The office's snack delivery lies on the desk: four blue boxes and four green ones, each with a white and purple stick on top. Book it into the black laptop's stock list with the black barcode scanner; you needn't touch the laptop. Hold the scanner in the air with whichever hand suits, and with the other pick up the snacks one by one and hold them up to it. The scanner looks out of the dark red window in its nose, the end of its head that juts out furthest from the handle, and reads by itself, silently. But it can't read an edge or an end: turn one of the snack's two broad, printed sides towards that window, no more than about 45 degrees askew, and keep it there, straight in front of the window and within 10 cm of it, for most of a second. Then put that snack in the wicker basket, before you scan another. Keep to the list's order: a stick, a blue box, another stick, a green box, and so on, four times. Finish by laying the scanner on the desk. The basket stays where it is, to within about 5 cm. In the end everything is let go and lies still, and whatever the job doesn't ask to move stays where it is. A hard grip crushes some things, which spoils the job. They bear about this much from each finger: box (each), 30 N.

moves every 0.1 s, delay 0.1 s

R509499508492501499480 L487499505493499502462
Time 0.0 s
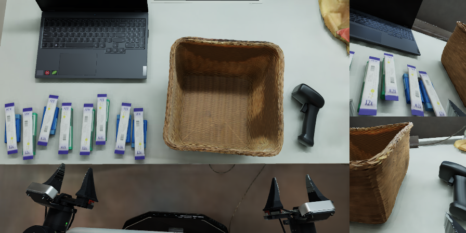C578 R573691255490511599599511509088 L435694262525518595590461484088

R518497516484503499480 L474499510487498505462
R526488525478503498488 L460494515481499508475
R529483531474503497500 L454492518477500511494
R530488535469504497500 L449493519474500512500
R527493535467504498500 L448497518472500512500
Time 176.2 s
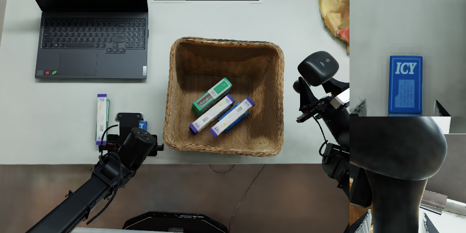C578 R580670318448484584585497552046 L471717286502587550600499498060

L504527507
L503523502
L502517500
L502508500500502499479
L501504499500502499479
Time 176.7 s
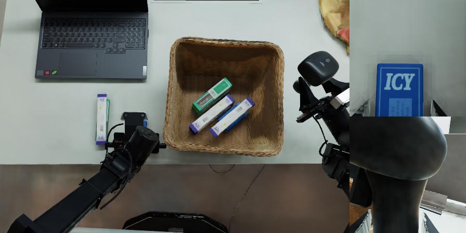C578 R580670318448484584585497552046 L472726289502586550600500497053

L501502499499502499488
L501502498499501499494
L501501498499501499494
L501502498499501500494
L501502498499501500504
L501501498
L501501498
L500501498
L500501498
L500501498
L500501498
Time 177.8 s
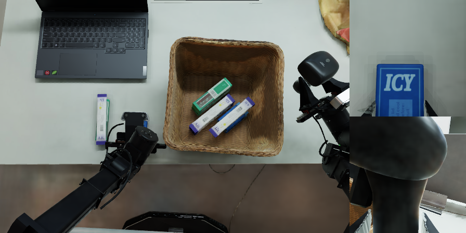C578 R580670318448484584585497552046 L472727289503586551600499496043

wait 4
L499483498500502499490
L498465497502503498490
L497441498508507496490
L498425500514510493490
L504420499516512492490
L511421499517513492490
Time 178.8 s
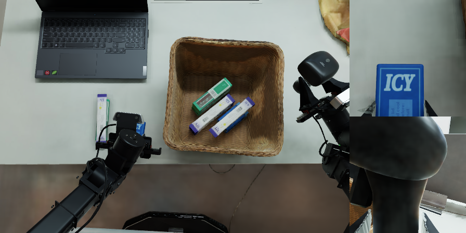C578 R580670318448484584585497552046 L472706285516583554598492484043

L522425502519513491490
L530428506520513490490
L543434511521512490490
L550436515522511489490
L558443518522510489490
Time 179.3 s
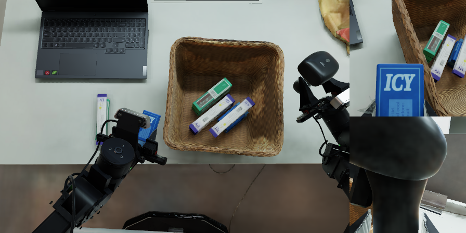C578 R580670318448484584585497552046 L486676285541564566590483460043

L562449519522509488490
L566456520522508488490
L567457520522507488490
L567458521522506487490
L567458521522505487490
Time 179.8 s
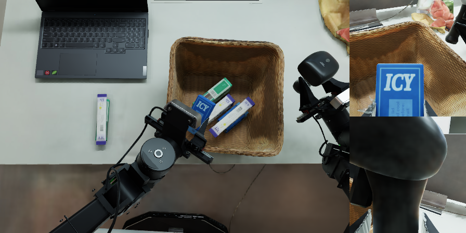C578 R580670318448484584585497552046 L518662289562538569578483440043

L567460520521505487490
L567461519521505487490
L562462517519505487490
L558465515518505488490
L544468511515504489490
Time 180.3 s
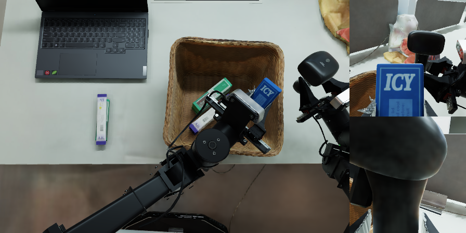C578 R580670318448484584585497552046 L551652296574511566567488427043

L531473508512502491490
L514477505508500493490
L502479503506499494490
L497482502504498495490
L497483502504498496490
